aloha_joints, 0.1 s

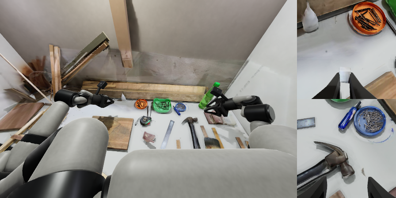R joints 26 28 36 -147 -23 42 -99, 421 -273 152, 37 52 -77, 82 -58 1, 41. L joints 15 60 25 -126 45 54 -41, 493 294 136, 49 -53 -69, -55 -81 23, 10. Torso joints 635. Base. Camera 65 62 600, 70 0 -72, 0 -100 0
[0.268, 1.046, 0.432, -2.197, 0.785, 0.943, -0.709, 0.11, 0.450, 0.484, 0.627, -2.570, -0.396, 0.739, -1.724, 0.46, 0.635, 0.000, 0.000, 0.000]

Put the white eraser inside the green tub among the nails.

[0.123, 0.943, 0.246, -2.115, 0.735, 0.979, -0.679, 0.05, 0.450, 0.484, 0.627, -2.570, -0.396, 0.739, -1.724, 0.47, 0.635, 0.000, 0.000, 0.000]
